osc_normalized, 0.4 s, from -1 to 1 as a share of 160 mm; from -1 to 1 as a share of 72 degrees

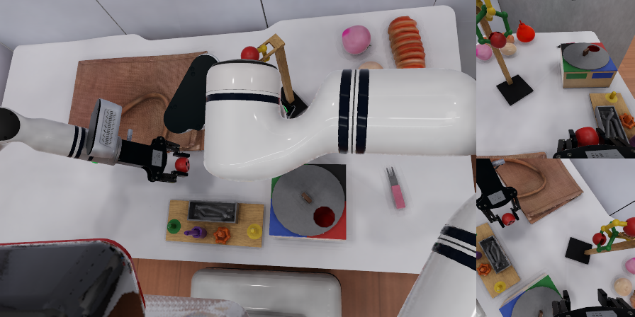R 331 -127 259, 28 6 -96, 83 -52 21, 46. L 311 87 121, -1 -67 -74, -100 1 1, 33. Camera 134 -204 831, 25 23 -94, 5 -97 -22

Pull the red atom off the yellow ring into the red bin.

[0.119, 0.061, 0.111, 0.040, -0.034, -0.227, -0.74, 0.000, 0.000, 0.000, 0.000, 0.000, 0.000, 1.00]
